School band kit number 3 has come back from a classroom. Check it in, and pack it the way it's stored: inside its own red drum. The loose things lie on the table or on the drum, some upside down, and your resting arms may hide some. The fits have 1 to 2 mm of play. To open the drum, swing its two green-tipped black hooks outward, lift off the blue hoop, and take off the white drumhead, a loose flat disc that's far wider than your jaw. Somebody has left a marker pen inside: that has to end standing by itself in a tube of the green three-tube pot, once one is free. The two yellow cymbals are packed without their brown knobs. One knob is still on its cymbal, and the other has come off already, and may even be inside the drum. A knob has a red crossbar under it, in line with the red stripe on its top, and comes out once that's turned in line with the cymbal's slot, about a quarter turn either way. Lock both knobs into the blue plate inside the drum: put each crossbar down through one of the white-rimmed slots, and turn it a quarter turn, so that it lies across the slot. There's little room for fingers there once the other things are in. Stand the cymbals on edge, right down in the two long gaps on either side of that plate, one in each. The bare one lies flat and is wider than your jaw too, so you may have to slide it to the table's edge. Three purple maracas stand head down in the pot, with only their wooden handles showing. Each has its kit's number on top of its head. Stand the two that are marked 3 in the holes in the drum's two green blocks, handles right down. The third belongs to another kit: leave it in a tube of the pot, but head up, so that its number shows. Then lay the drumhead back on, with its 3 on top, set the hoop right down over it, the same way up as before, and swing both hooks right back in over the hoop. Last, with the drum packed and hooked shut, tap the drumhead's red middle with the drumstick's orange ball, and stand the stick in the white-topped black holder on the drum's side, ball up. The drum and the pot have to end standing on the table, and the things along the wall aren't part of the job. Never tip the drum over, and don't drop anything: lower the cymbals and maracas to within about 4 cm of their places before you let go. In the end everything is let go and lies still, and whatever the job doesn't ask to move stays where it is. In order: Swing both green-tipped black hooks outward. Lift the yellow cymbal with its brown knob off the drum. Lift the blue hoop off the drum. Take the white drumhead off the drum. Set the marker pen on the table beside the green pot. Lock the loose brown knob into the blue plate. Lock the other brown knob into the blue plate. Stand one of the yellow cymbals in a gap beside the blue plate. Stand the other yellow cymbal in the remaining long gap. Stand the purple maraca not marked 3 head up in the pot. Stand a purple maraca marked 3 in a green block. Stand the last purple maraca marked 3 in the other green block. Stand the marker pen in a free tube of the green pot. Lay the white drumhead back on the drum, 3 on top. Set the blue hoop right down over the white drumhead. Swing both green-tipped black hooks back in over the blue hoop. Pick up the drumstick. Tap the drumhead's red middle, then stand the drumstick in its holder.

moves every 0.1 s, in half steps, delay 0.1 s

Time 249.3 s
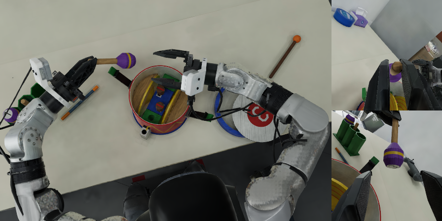C577 R491685317401506515509440579054e572673283 L460677318566499575556434450012e437682240

R491492494499498506500 L513488489507508487490
R495492497 L515490487507510487490
R495492497 L518492486506510485490e512524503
R497492497 L516492485506510485490e512524501
R497492497 L511494488504508491490
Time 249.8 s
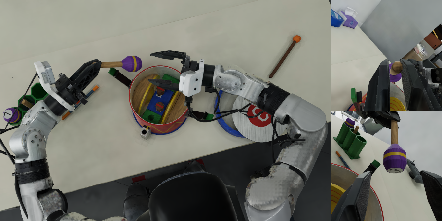C577 R489685317401504515510441580054e571674283 L462677317570490571547431445012e438685239

R497494497 L504492493505504497490
R499496498 L503494497
R499498498 L503494497
L503494497
L503494497
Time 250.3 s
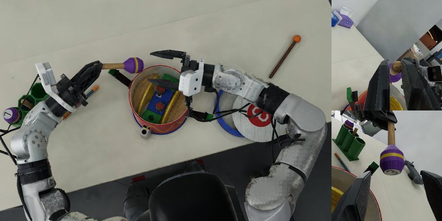C577 R489684317401503515510441580054e571674283 L463677316571488570544431443012e439686240

L505494497
L502496499
L502496499
hold
hold
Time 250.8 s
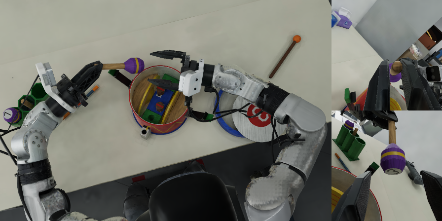C577 R489685317401503514510441580054e571674283 L463676316571487569544431442012e439686240

hold
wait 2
R492500500
R485500501
R476502505
R475502508500502500500
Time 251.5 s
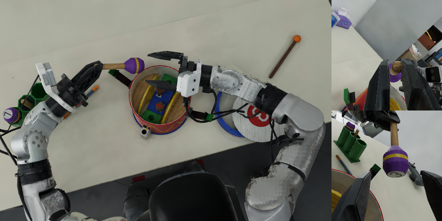C577 R487685316401502513510442581054e570674284 L463676315571487569543431442012e439686239

R481502510
R486504509
R486502509502502500500
R484504508
R487502509
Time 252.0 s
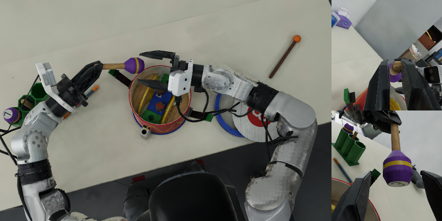C577 R483685316401501513510442581054e567676285 L463676315571487569544431442012e439686239

R488500507
R486500507
R486500505
R492502506
R497500505
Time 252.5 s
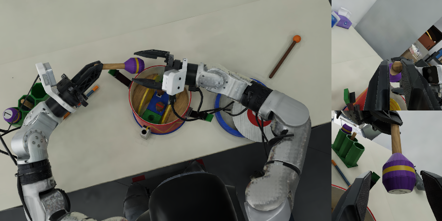C577 R480685317401500513511442581054e564676286 L463676315571487569544431442012e439686239

R499500504
R499500504
R499500504500500500460
R499500504500500498460
R500500502500500498460
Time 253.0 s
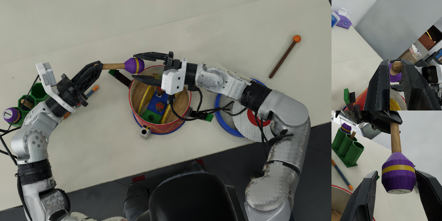C577 R480685318401501514511442581038e564676286 L463676315571487569544431442012e439686239

R500502498500498498465
R500502498500498500465
R500502498500498500465
hold
hold
